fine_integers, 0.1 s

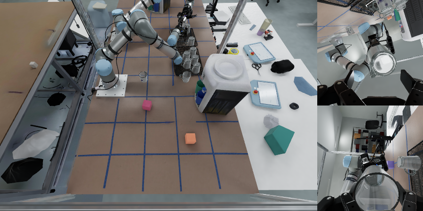R 646 196 234, 37 93 -5, 6 -8 -100, 73. L 660 281 236, -33 -94 0, 87 -31 38, 87. Camera 432 -1123 1004, -2 48 -88, 100 0 -2
64560,19629,23359,-16128,2426,-3623,7283,65963,28066,23580,15560,6981,-11684,8711

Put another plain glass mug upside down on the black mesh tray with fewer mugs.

63214,20033,23366,-15756,1649,-3753,3294,65988,28053,23550,15569,6984,-11681,8757
